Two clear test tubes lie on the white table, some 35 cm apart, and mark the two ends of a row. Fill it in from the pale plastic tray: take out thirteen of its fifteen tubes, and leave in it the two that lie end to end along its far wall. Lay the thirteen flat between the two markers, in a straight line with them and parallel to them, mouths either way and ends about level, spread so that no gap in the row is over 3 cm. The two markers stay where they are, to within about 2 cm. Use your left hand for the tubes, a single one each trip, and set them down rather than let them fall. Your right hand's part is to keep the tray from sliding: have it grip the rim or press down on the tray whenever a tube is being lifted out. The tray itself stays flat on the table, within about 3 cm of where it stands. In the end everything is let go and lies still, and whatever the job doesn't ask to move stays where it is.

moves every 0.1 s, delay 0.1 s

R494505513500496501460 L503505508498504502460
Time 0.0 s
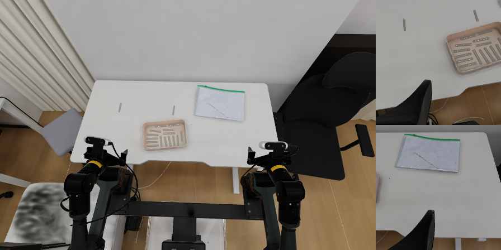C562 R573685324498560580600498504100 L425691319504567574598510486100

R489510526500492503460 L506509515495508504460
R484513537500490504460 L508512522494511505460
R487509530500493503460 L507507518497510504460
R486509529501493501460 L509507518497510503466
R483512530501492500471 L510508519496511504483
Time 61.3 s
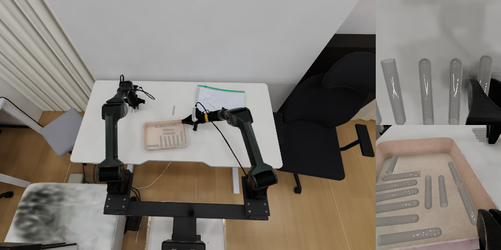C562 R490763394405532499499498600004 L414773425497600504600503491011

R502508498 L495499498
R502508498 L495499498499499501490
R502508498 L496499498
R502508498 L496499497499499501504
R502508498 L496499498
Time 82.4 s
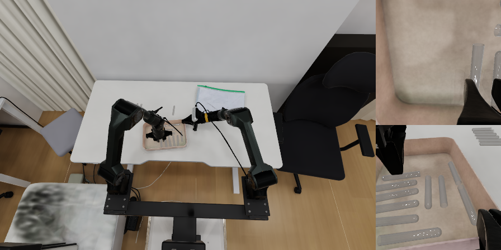C562 R490763394405532499499498600004 L460766364493600501599507512020

R502508498
R502508498
R502508498 L500504501
R502508498 L500507501
R502508498 L500510501501500499500
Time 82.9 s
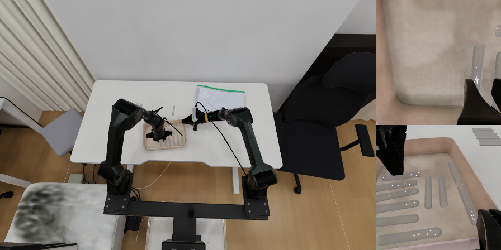C562 R490763394405532499499498600004 L460767364493600501599507512020

R502508498 L500512502
R502508498 L500512502
R502508498 L499511501501499500500
R502508498 L499506502
R502508498 L500502503
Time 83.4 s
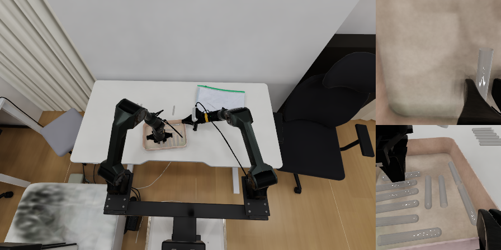C562 R490763394405532499499498600004 L460772363493600502599506512020

R502508498 L500500502501500500488
R502508498 L500500502501500499488
R502508498 L500500502501500500495
R502508498
R502508498
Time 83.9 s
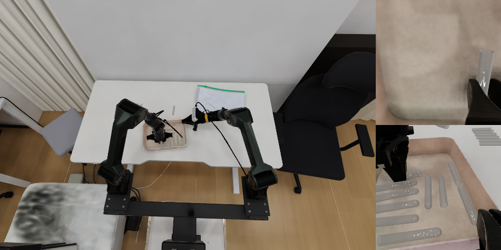C562 R490763394405532499499498600004 L460772364493600503599506512012

R502508498 L499488501
R502508498 L499476501
R502508498 L490464514500502500490
R502508498 L481458524499503500490
R502508498 L474469531498503501490
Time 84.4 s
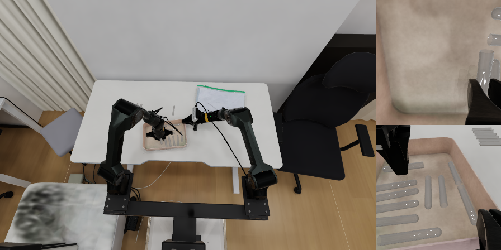C562 R490763394405532499499498600004 L459763368494600505599505509012

R502508498 L473481535498503500490
R502508498 L474490535498503500490
R502508498 L481494524
R502508498 L481498522498502500490
R502508498 L479499525497502500490
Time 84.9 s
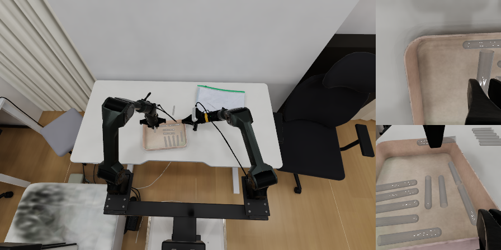C562 R490763394405532499499498600004 L451759383495600506600505506012

R502508498 L476499531498503500490
R502508498 L481498523
R502508498 L481498523
R502508498 L480499526497502500490
R502508498 L477499532498503500490
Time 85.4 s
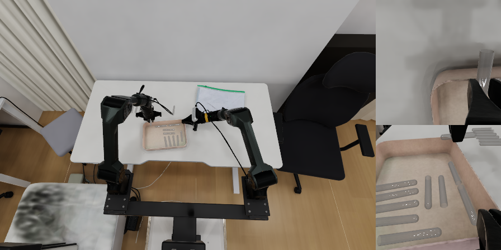C562 R490763394405532499499498600004 L443759395495600505600505502012

R502508498 L481498523498502500490
R502508498 L481498523498502499490
R502508498 L479498526497502499490
R502508498 L477498531498503499490
R502508498 L482497522
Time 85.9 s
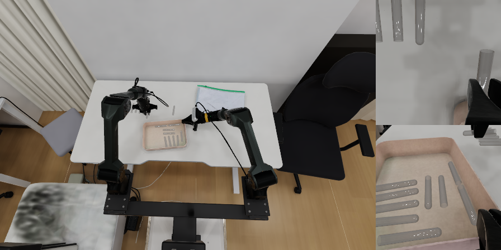C562 R490763394405532499499498600004 L435760409495600505600505498012

R502508498 L481501522498502499490
R502508498 L480504526498502499490
R502508498 L479506529498503499490
R502508498 L485503519498502499490
R502508498 L488508512498501499490
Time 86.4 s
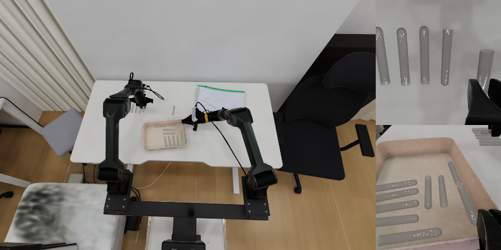C562 R490763394405532499499498600004 L427763421494600505600506495012

R502508498 L491512509498501499490
R502508498 L492514508498502498490
R502508498 L494512506498502498490
R502508498 L496509503
R502508498 L496507502
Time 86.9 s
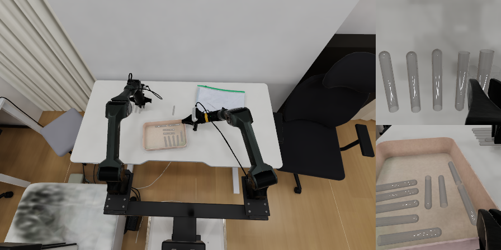C562 R490763394405532499499498600004 L425769424495600504600506492012

R502508498 L498506500
R502508498 L499505500
R502508498 L499505499
R502508498 L501502499
R502508498 L502500497
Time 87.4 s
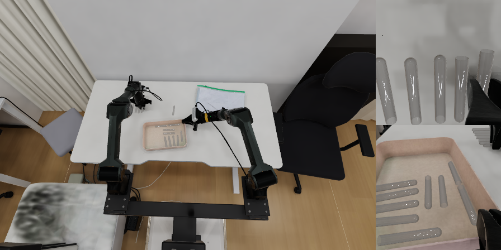C562 R490763394405532499499498600004 L424773424495600503600505492012

R502508498 L502499497
R502508498 L501499497
R502508498 L500499497
R502508498 L500499498
R502508498 L500499497
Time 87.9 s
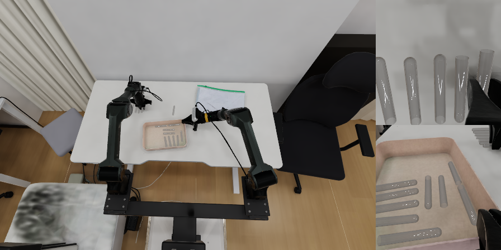C562 R490763394405532499499498600004 L424773424495600504600505492012

R502509498 L500499497
R502508498 L500499498
R502508498 L500499498
R502508498 L500499497
R502508498 L500499497
R502508498 L501499498
R502508498 L501499498
R502508498 L500499497
R502508498 L500499498
R502508498 L500499498
R502508498 L500498498
R502508498 L500499497
R502508498 L500499498
R502508498 L500499498
R502508498 L500499497
R502508498 L500499498
R502508498 L500499498
R502508498 L501499498
R502508498 L501499498
R502508498 L500499498
R502508498 L500499498499499499514
R502508498 L500499498499499499508
R502508498 L500499498
R502508498 L500499497
R502508498 L500499497
R502508498 L500499498
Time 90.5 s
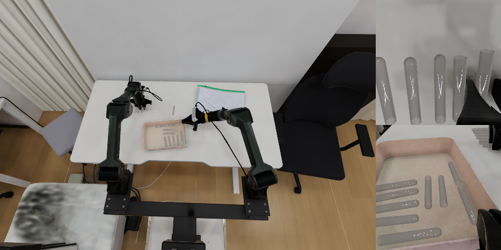C562 R490763394405532499499498600004 L424773424495600504600505492020

R502508498 L500499498
R502508498 L500486497
R502508498 L501473496
R502508498 L511463483499496499500
R502508498 L521457472500494499500
R502508498 L529469466500494499500
R502508498 L532482468502495499500
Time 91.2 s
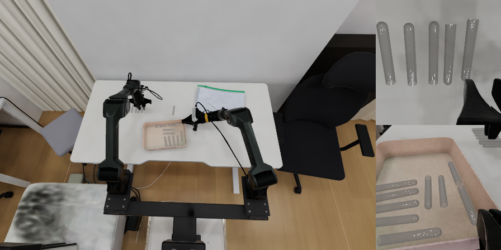C562 R490763394405532499499498600004 L429761415495600500600505497020

R502508498 L531490469502496500500
R502508498 L520494480502497500500
R502508498 L519494480502497500500
R502508498 L521494477502497500500
R502508498 L526494471502496500500
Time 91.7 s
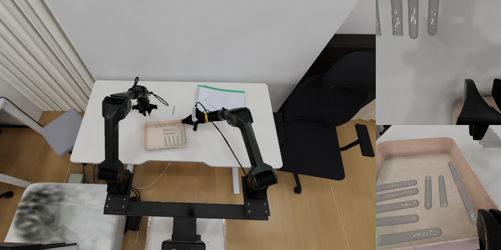C562 R490763394405532499499498600004 L438760402495600500600505503020

R502508498 L520494480502497500500
R502508498 L520494480502497500500
R502508498 L522494477502497500500
R502508498 L526495471502496500500
R502508498 L520496479502497500500
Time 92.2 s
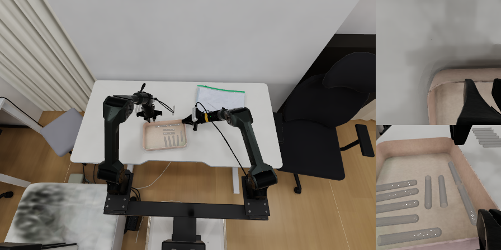C562 R490763394405532499499498600004 L447759390494600500600506508020

R502508498 L520496479502497500500
R502508498 L522495476502497500500
R502508498 L526495470502496500500
R502508498 L520496478502497499500
R502508498 L520497478502497499500
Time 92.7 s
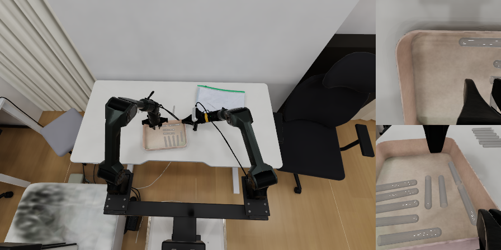C562 R490763394405532499499498600004 L456759379493600500599507513020

R502508498 L522497475502497499500
R502508498 L525497471501496500500
R502508498 L518497480501497500500
R502508498 L515501484
R502508498 L513504486501498499500
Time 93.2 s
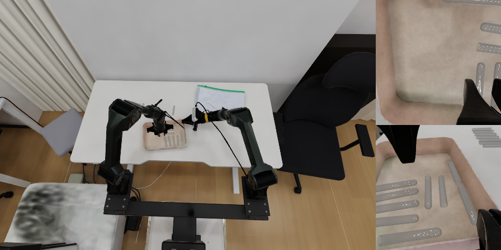C562 R490763394405532499499498600004 L463759369492600501598508517020

R502508498 L513506485501498499500
R502508498 L511506486
R502508498 L508505489501499500500
R502508498 L505507493
R502508498 L502509495
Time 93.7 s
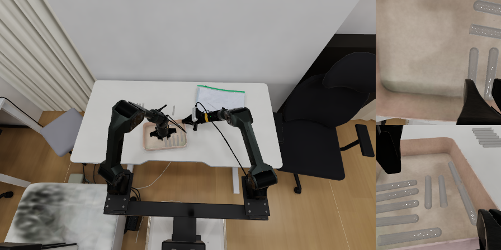C562 R490763394405532499499498600004 L467762364493600502598507519020

R502508498 L501510496
R502508498 L501509496
R502508498 L501509497
R502508498 L501509497
R502508498 L501506497
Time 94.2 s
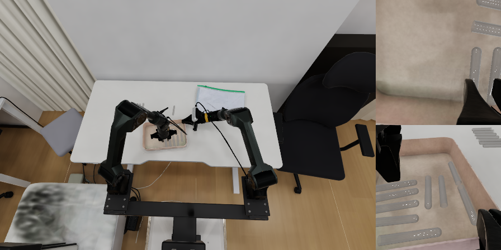C562 R490763394405532499499498600004 L467765364493600502598507520020

R502508498 L501503498
R502508498 L501501498
R502508498 L500500498
R502508498
R502508498 L500500498
R502508498 L500500498
R502508498 L500500498
R502508498
R502508498
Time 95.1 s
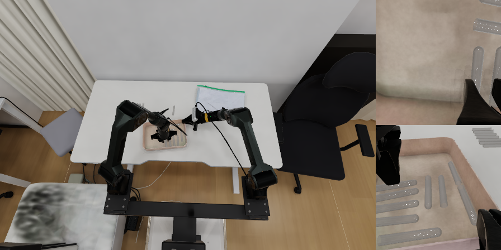C562 R490763394405532499499498600004 L467766363492600502598507519020

R502508498
R502508498
R502508498
R502508498 L500503501500499500500
R502508498 L500507501
R502508498 L500511501
R502508498 L500513501
R502508498 L501513502
R502508498 L501511503501499499500
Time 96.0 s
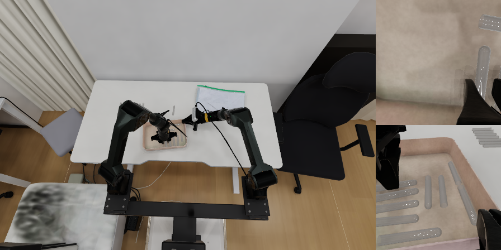C562 R490763394405532499499498600004 L467770362492600501598508519020

R502508498 L502507504
R502508498 L502503505
R502508498 L501502504501499499488
R502508498 L500501503501499500488
R502508498 L500501503501499500495
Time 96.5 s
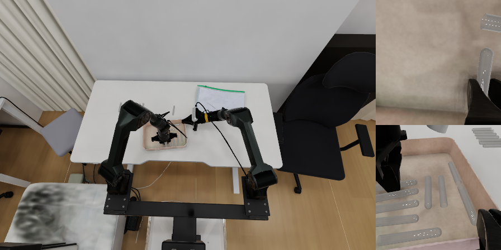C562 R490763394405532499499498600004 L467771362493600502598507519012

R502508498 L500501503
R502508498 L500501502
R502508498 L500489502
R502508498 L500477503
R502508498 L491465516500501500490
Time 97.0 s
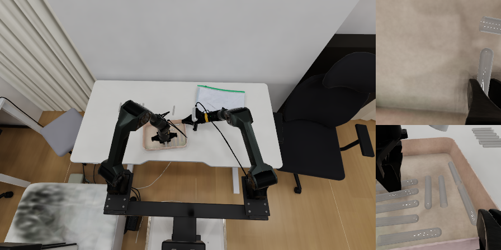C562 R490763394405532499499498600004 L468769364494600504598505519012

R502508498 L481459526499503500490
R502508498 L474470534498504501490
R502508498 L473482538499504500490
R502508498 L474491538499503500490
R502508498 L480495527
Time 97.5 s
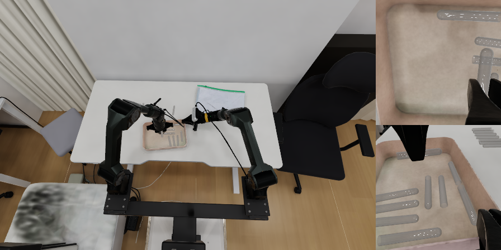C562 R490763394405532499499498600004 L460758377494600505599505513012

R502508498 L480499525498502501490
R502508498 L478500528498503501490
R502508498 L475500534498503500490
R502508498 L480500526
R502508498 L480500526498502500490
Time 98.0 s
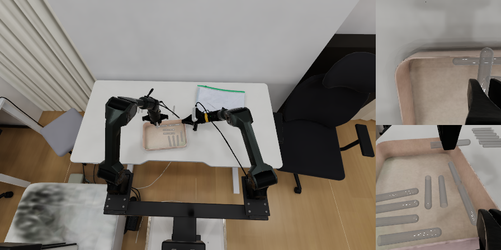C562 R490763394405532499499498600004 L452758390494600505600505508012

R502508498 L479500528498502500490
R502508498 L476500534498504500490
R502508498 L480499526498502500490
R502508498 L479499525498502500490
R502508498 L478499528498502499490
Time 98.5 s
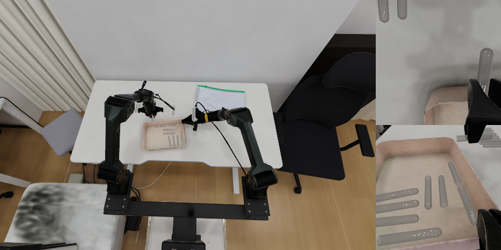C562 R490763394405532499499498600004 L445759402494600505600506503012

R502508498 L476499533498503499490
R502508498 L481499525
R502508498 L479502524498502499490
R502508498 L478506527498502499490
R502508498 L477507531498503499490
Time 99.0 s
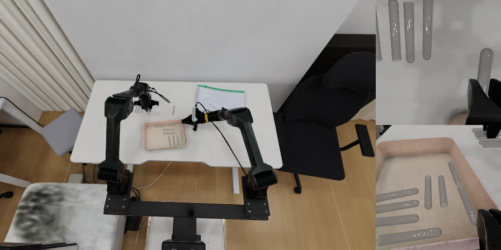C562 R490763394405532499499498600004 L437760415495600505600506498012

R502508498 L483504521498502499490
R502508498 L486509514498502499490
R502508498 L489514510
R502508498 L491517510
R502508498 L492515508498501499490
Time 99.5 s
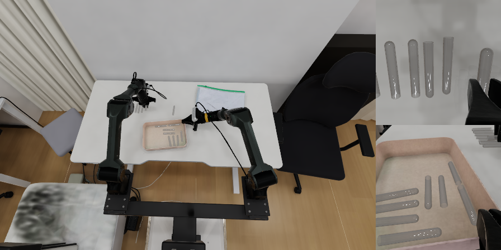C562 R490763394405532499499498600004 L432766423495600504600506494012

R502508498 L494511505
R502508498 L495508502
R502508498 L496507501
R502508498 L497507501
R502508498 L497506502
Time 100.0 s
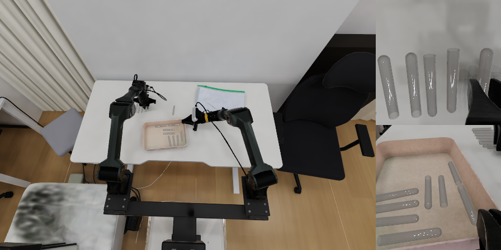C562 R490763394405532499499498600004 L431771424494600503600506492012

R502508498 L499504500
R502508498 L500502498
R502508498 L500501498
R502508498 L499501498
R502508498 L498501498
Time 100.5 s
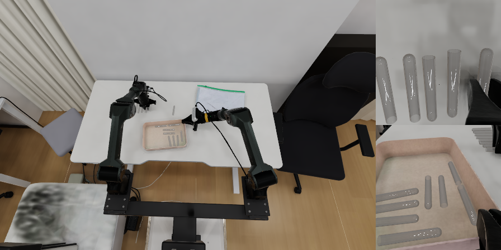C562 R490763394405532499499498600004 L431772423494600503600506492012

R502508498 L498501498
R502508498 L498500498
R502508498 L498501498
R502508498
R502508498
R502508498
R502508498
R502509498 L500500499500499499514
R502508498 L500500499500499499508
R502508498 L499500500
R502508498 L499499502
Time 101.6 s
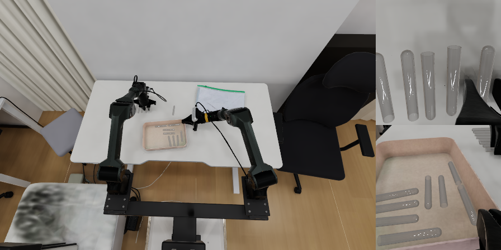C562 R490763394405532499499498600004 L431773422496600502600504493020

R502508498 L499499502
R502508498 L499499502
R502508498 L499499502
R502508498 L499486501
R502508498 L500474500
R502508498 L510463489501497500500
R502508498 L520457477501495500500
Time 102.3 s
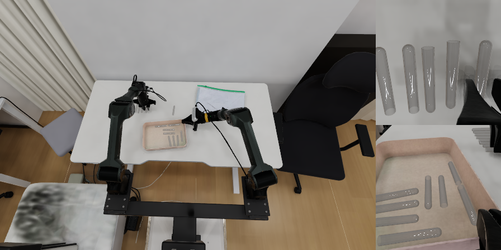C562 R490763394405532499499498600004 L431768421496600502600504494020

R502508498 L526468470501494501500
R502508498 L532481470502495501500
R502508498 L532491471502496501500
R502508498 L521494482502498501500
R502508498 L520495483502498501500
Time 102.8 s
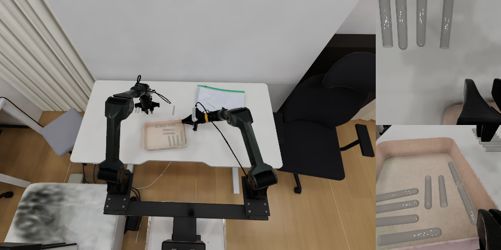C562 R490763394405532499499498600004 L442760406495600500600505502020

R502508498 L522494479503497501500
R502508498 L526494473503496501500
R502508498 L521495482503498501500
R502508498 L521495483502498500500
R502508498 L523495480502497500500
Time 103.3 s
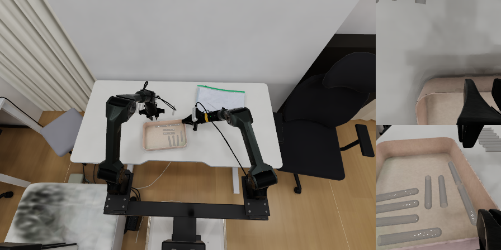C562 R490763394405532499499498600004 L449760396495600500600505507020

R502508498 L527495473502497501500
R502508498 L521496481502498501500
R502508498 L521496481503498501500
R502508498 L523496479503497500500
R502508498 L527496473502497500500
